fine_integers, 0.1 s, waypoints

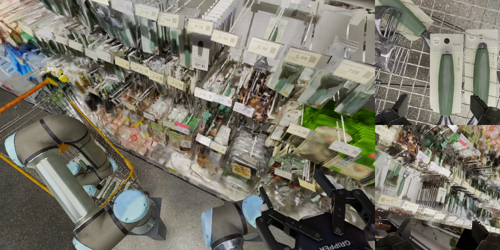R -41 -135 1504, 93 18 -33, -26 94 -23, 88. L 215 636 518, 1 0 -100, -34 -94 0, 88. Camera -153 29 1822, 56 1 -83, 4 -100 1
-4128,-13547,150444,-4123,18588,-428,8760,21455,63642,51754,-30944,5396,-127,8759

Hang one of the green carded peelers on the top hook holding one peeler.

-4160,-13561,150426,-4119,18594,-425,8760,21184,63236,51307,-30959,5404,-44,4821
